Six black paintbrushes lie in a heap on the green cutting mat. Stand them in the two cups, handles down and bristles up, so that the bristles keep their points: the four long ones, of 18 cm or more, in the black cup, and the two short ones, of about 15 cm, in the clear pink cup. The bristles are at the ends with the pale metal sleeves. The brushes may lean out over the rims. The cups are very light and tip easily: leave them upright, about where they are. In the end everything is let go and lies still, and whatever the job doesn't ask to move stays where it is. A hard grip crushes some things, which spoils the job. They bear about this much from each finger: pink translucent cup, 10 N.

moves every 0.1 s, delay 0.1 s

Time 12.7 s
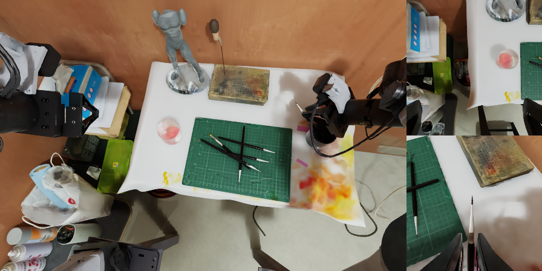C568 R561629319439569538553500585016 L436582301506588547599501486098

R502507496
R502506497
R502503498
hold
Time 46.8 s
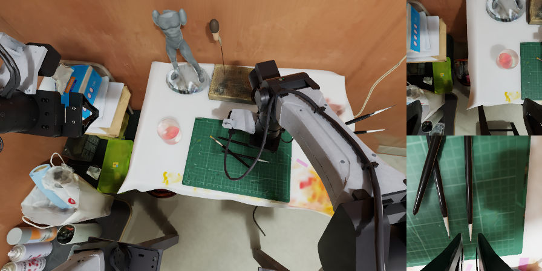C568 R533641303500600501531499595016 L436582301506588547599501486098

hold
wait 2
R501511501
R501519502
R500524502
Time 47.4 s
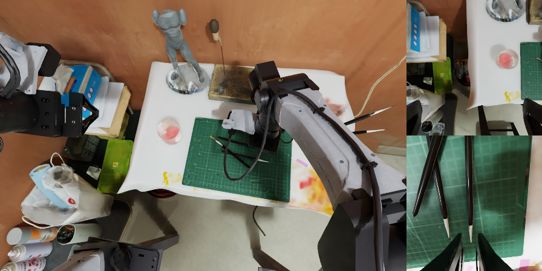C568 R533642303499600501531499595016 L436582301506588547599501486098

R500523504
R500523505499499499500
R500521504
R501520502
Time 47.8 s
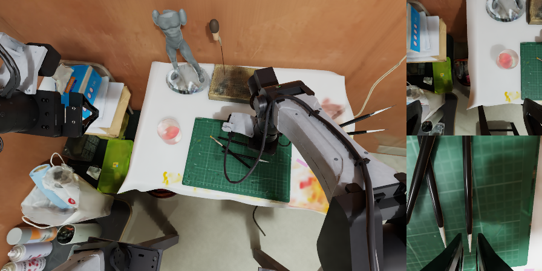C568 R533647304499600502531498595016 L436582301506588547599501486098

R501519499
R501519498
R501519498
R502518499
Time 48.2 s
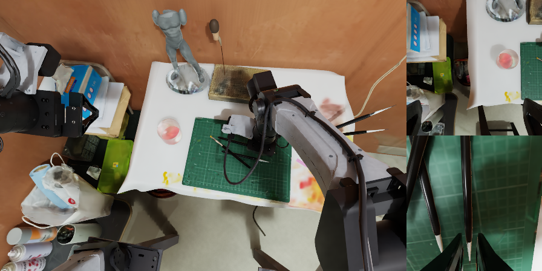C568 R533650303499600502531498595016 L436582301506588547599501486098

R502516500
R502513500
R502511499
R502510499
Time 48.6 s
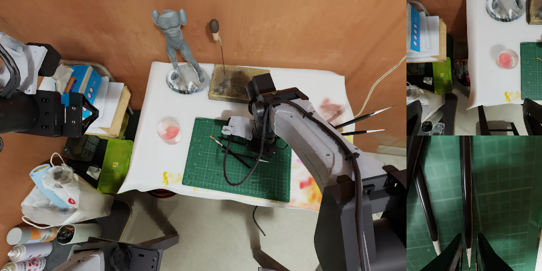C568 R532651304499600503531498595016 L436582301506588547599501486098

R502511498497500498500
R502510498497500498500
R502509498
R502504500
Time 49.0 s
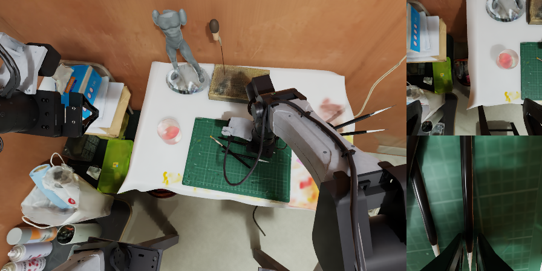C568 R533653303499600501531499595016 L436582301506588547599501486098

hold
hold
hold
R501500501500500500484
R501500501500500500484
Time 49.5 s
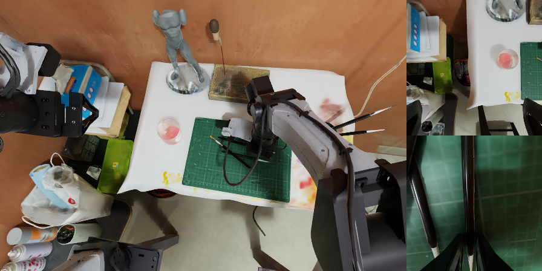C568 R533654303500600500531500595011 L436582301506588547599501486098

R500500500500500500495
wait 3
R500490500
R500480500
R509466500500498496497
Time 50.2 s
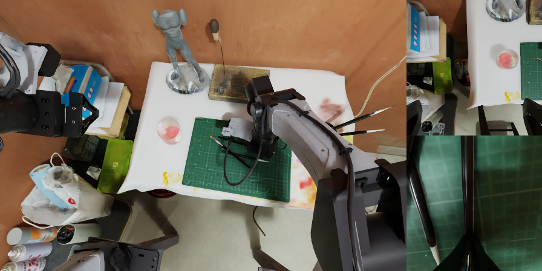C568 R533653303500600500531500595004 L436582301506588547599501486098

R519455501501496493497
R533450500502493487497
R543448497502491483497
R554447497502489479497
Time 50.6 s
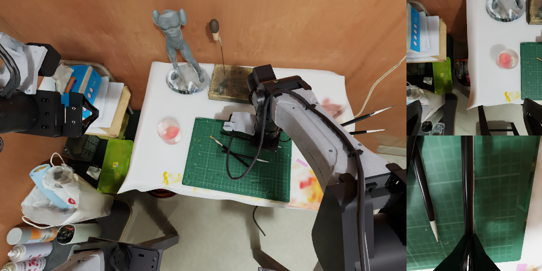C568 R537645305507600500527498596004 L436582301506588547599501486098

R559448498502488476497
R561450498501487475497
R562450497500487474497
R559453498500488475497
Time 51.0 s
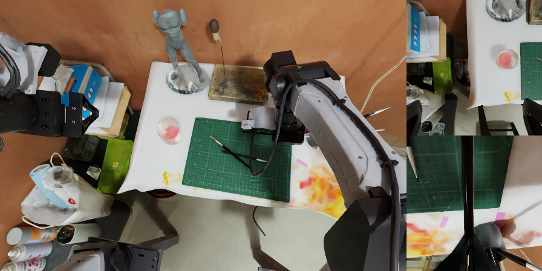C568 R553634306528596503517492598004 L436582301506588547599501486098

R555455498500488476497
R546459498500490479497
R546460499500490480497
R547460500500491480497
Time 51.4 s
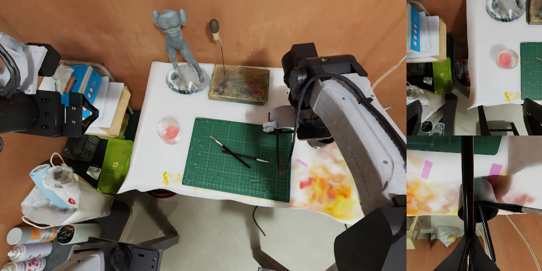C568 R568627306547588504506492600004 L436582301506588547599501486098

R545461501501491481497
R546461503501492480497
R544462504501492480497
R543464503501492481497
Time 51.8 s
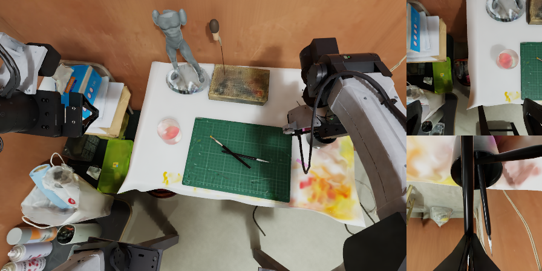C568 R580621307560580505498495600004 L436582301506588547599501486098

R532469501502494485497
R528470500502495486497
R524473499501495487497
R523475498501496488497
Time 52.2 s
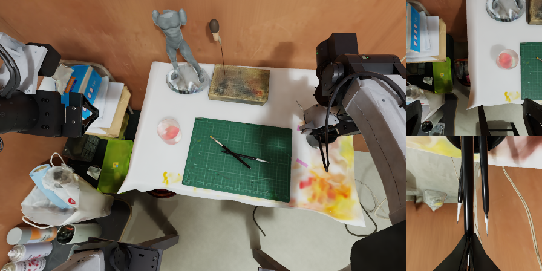C568 R589617308569572508492497600004 L436582301506588547599501486098

R522476497501497489497
R519476497502498490497
R517476497502498491497
R516477497502498491497
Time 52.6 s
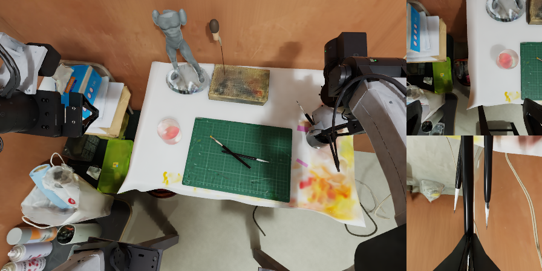C568 R594615309573568509488500599004 L436582301506588547599501486098

R516477496502499492497
R515478496502499492497
R513478495503499493497
R510480495503499494497
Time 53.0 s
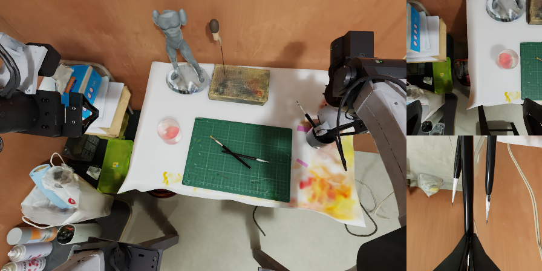C568 R597614309576565509487502599004 L436582301506588547599501486098

R508480495503500495497
R506481495503500495497
R506481495503501495497
R506481495504501495497
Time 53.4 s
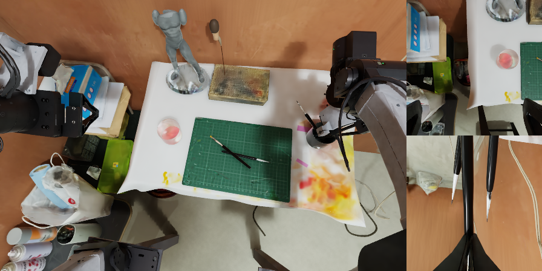C568 R597613309576564510486502599004 L436582301506588547599501486098

R506482495504501496497
R505484495503501497497
R504490497502500498497
R502497499
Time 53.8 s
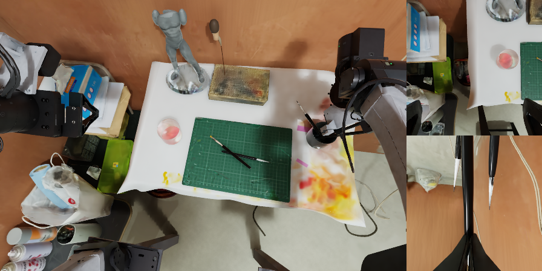C568 R599609308578561511486499599004 L436582301506588547599501486098

hold
R499502500
hold
hold
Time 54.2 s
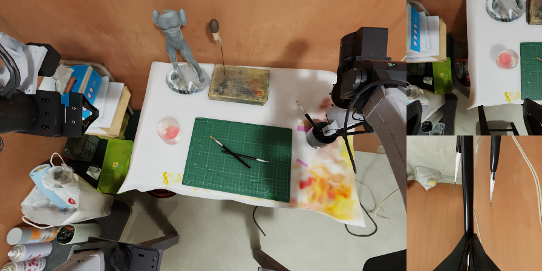C568 R599609308579560511486499599004 L436582301506588547599501486098

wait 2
R495515498500507500497
R490528496500514500497
R490530495499514500497
R488535497498510500497
R488529498500506500497
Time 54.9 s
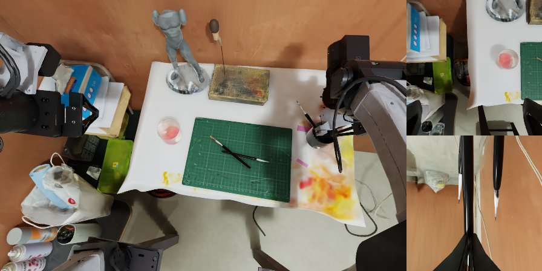C568 R598615307579561504495499600004 L436582301506588547599501486098

R491522498501504500497
R491525498
R491525500
R491525500
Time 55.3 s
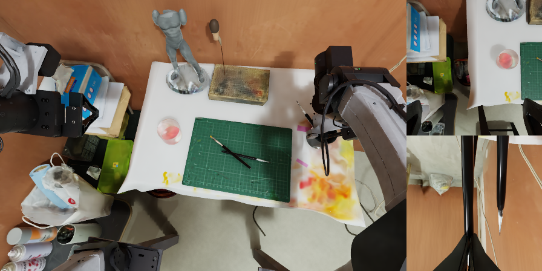C568 R595620306579561502499498600004 L436582301506588547599501486098

R492521501
R494518500
R495517500
R494518500
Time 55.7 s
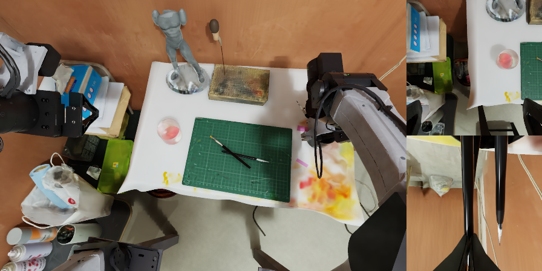C568 R593623306579561502499497600004 L436582301506588547599501486098

R494517500
R494516499
R494516498
R495514498497500499514
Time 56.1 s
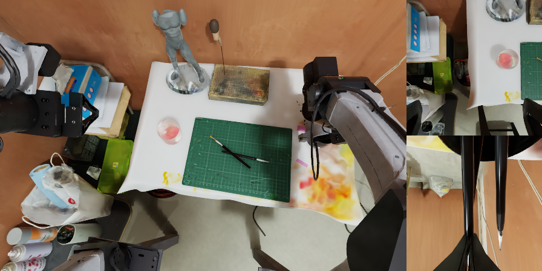C568 R592626305579561502499497600004 L436582301506588547599501486098

R496512499498500499514
R497510500498501499511
R498509500
R498509500
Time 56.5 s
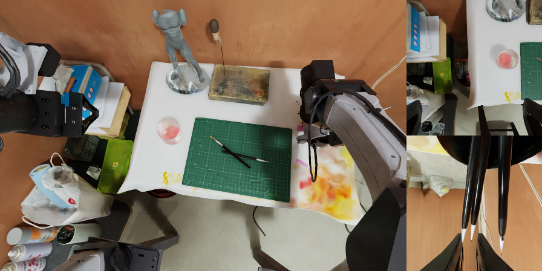C568 R592627305580561503499497600016 L436582301506588547599501486098

R498509500
R498507500
R498503500
hold
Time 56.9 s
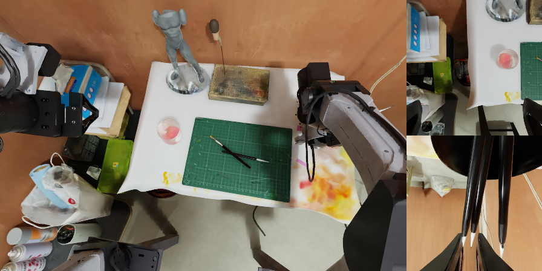C568 R591629305580560501500499600016 L436582301506588547599501486098

hold
hold
hold
hold
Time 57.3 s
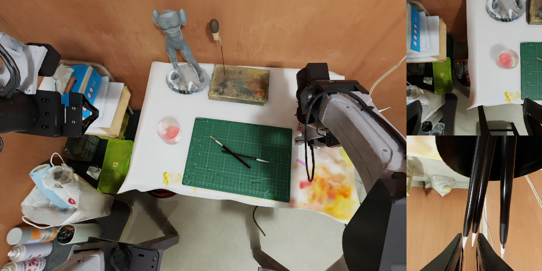C568 R591629305580560501500499600016 L436582301506588547599501486098

hold
hold
hold
R497491497 L509508501498507503460
R495481493 L517515502496514506460
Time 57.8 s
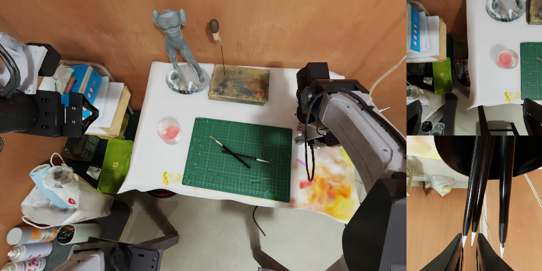C568 R591629305580560500500499600016 L436582301506588547599501486089

R502471486 L523522503494520508460
R512462480 L523525504493522509460
R514464481 L515519505495516507467
R521465478 L513517504496515507486
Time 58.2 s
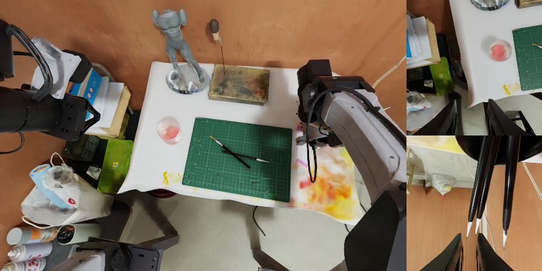C568 R591623303580560501500499600016 L443588301509591540595505468025

R525471475 L513516504497515506500
R527474473497498501500 L515518503497517506500
R519481481 L519522504496520507500
R509488491500497501500 L522524505495522507500
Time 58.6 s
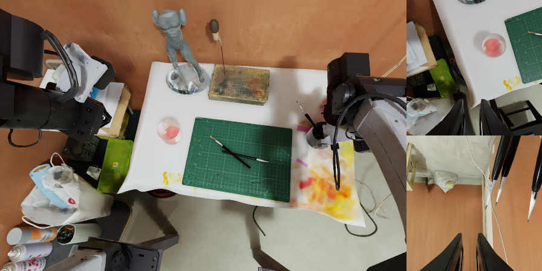C568 R599614296580560499502499600016 L448592301510593535588508454018

R501497497500497501500 L525526505495525507500
L525527505494526507500
R499501498 L525527504495526506500
R499500498 L526527504495527505500
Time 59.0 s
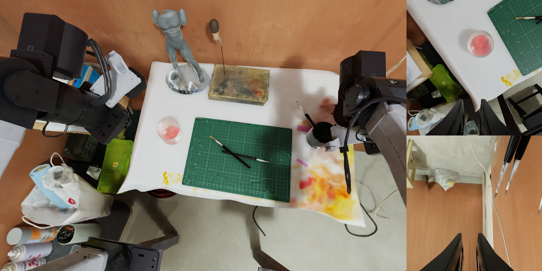C568 R601612295580559499501501600016 L456599303512595527574509434018

R499499499 L526527503495527504500
R499497500 L527527503495528503500
R499498500 L528527502495528502500
L529527501495528501500
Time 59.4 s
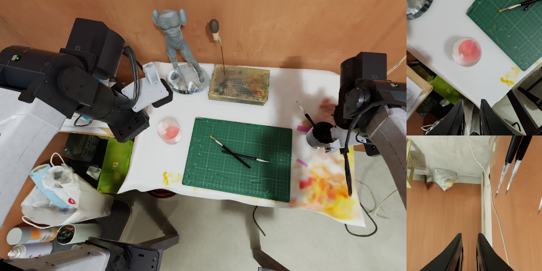C568 R601611294580559501499500600016 L464607304514597519554509416018

R499502500 L530527500494528500500
R499502500 L530528500494529499500
L530528500494529498500
L531526500495529497500
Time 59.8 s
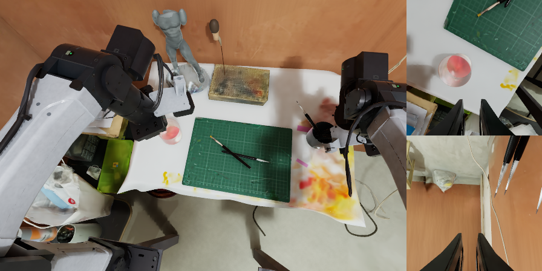C568 R600612294580560501499499600016 L472615305516598510530505405018

L531524500495529496500
L532523500496529496500
L532521501496529495500
L532521500496529494500
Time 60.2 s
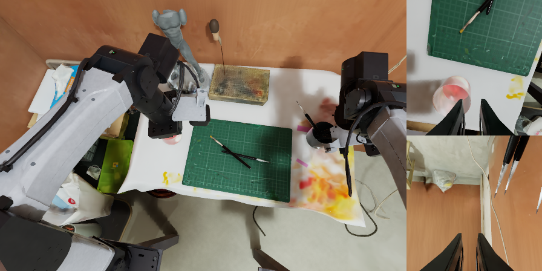C568 R600612294580560501499499600016 L480624307518598501503500400018

L532521500496529493500
L532522499496529492500
L532522499496529492500
L532522498496529491500
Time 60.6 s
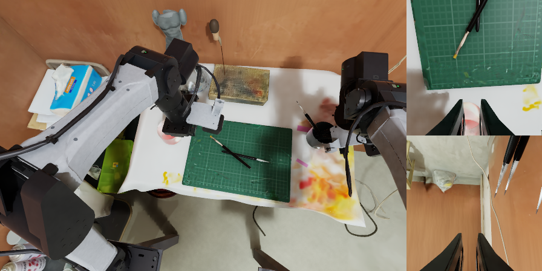C568 R600612294580560501499499600016 L489631308522597493477498403018

L531520498496527491500
L527518496496524492500
L523515495496521492500
L516509494496515494500
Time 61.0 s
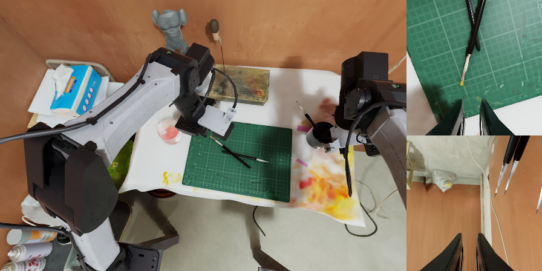C568 R600612294580560501499499600016 L497638310525596486453499411018

L514508494496513495500
L513507494496511495500
L513508492495510495500
L512509491494510496500
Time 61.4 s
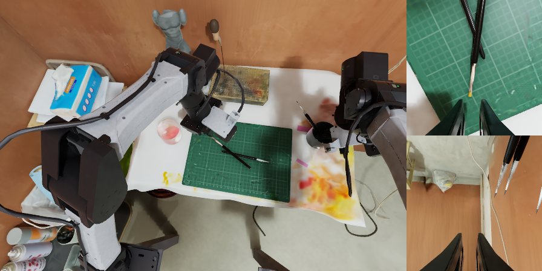C568 R600612294580560501499499600016 L500640311526595483443501418018

L511509492494509496500
L511508493495509496500
L510508491494508497500
L508506490494506498500
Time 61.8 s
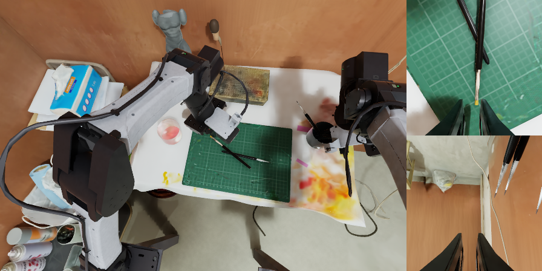C568 R600612294580560501499499600016 L503642311528594481437503422018

L506504490494505498500
L503503488494503499500
L502502489494502499500
L502502489494502499500
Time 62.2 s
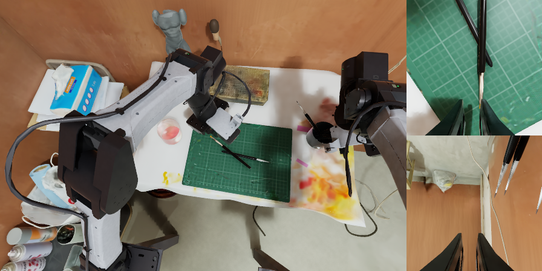C568 R600612294580560501499499600016 L504643311528594480435504424018

L502502489494502499500
L502503490494501500500
L501502492495501500500
L500501496
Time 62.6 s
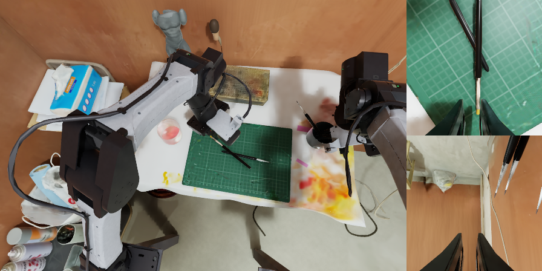C568 R600612294580560501499499600016 L504643310529593476434501425018

L500499498
hold
hold
hold
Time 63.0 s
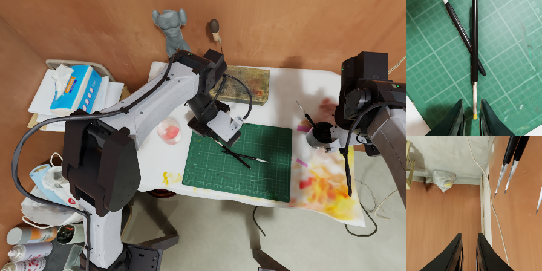C568 R600612294580560501499499600016 L505643308529592474434500425018

hold
L503508499
L506515497
L509520495501501500500
L509523494
L508521496
L505516499
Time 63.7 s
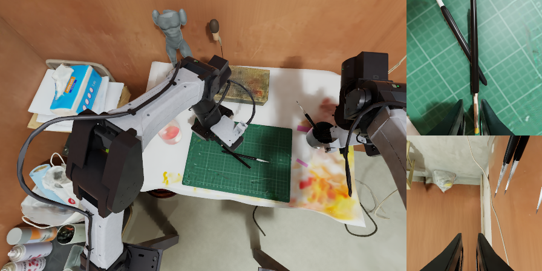C568 R600612294580560501499499600016 L507647307528592474432500427018

L503513500
L502513499
L502514497
L502515496
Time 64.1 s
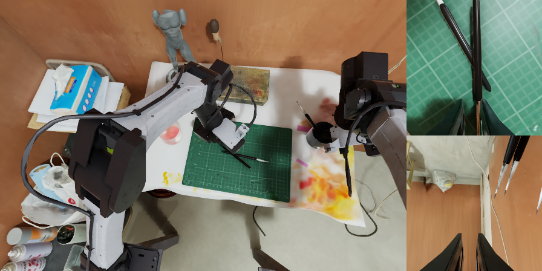C568 R600612294580560501499499600016 L508650306529592474432501427018

L502514496
L501511498
L501508499
L500507500
